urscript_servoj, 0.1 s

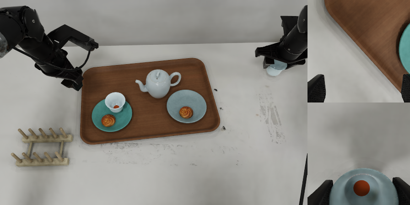R joints -7 140 -121 2 58 -4, 551 -363 58, 27 0 -96, -5 -100 -1, 55. L joints -7 121 -100 -6 62 31, 466 228 113, 16 -13 -98, -59 -81 1, 72. Camera 11 -3 672, 56 1 -83, -1 -100 -2
servoj([-0.1303, 2.4514, -2.1186, 0.0288, 1.0122, -0.0629]) # right
rq_move(115) # right
servoj([-0.1166, 2.1205, -1.7459, -0.1132, 1.0794, 0.5491]) # left
rq_move(71) # left

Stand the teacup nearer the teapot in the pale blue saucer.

servoj([-0.1315, 2.4321, -2.1377, 0.0279, 1.0398, -0.0637]) # right
rq_move(128) # right
servoj([-0.0916, 2.1125, -1.7672, -0.1100, 1.0979, 0.5359]) # left
rq_move(68) # left
